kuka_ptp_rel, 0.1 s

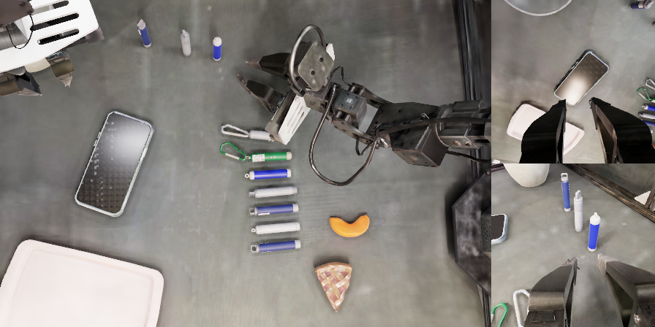R joints -29 20 46 0 -44 1, 241 -51 53, 45 80 -39, 87 -49 0, 19. L joints 31 -3 9 1 84 -83, 168 183 201, 0 2 -100, 37 -93 -2, 25. Camera -3 1 701, 16 -7 -98, 0 -100 7

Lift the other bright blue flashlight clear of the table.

R: PTP_REL {A1 0.04, A2 0.37, A3 -0.17, A4 0.48, A5 -0.55, A6 -0.30}
R: GRIP(18.6)
L: GRIP(26.1)
